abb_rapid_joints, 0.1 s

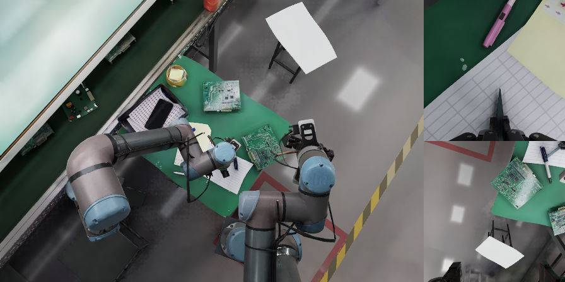R joints -72 -54 -111 -77 82 17, 379 -376 423, 49 -1 -87, 2 100 0, 88. L joints -134 -110 -116 -45 90 7, 274 -140 18, 0 1 -100, 77 64 0, 8. Camera 65 -165 1467, 20 7 -98, 34 -94 1
T_ROB_R: MoveAbsJ [-72.4,-54.0,-111.5,-76.6,81.6,17.2], vmax, fine, tool0;
T_ROB_R: g_MoveTo 87.6;
T_ROB_L: MoveAbsJ [-134.5,-109.7,-115.9,-45.3,90.4,6.6], vmax, fine, tool0;
T_ROB_L: g_MoveTo 7.7;

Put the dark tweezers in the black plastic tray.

T_ROB_L: MoveAbsJ [-134.5,-107.4,-114.8,-48.4,90.4,6.5], vmax, fine, tool0;
T_ROB_L: g_MoveTo 0.0;
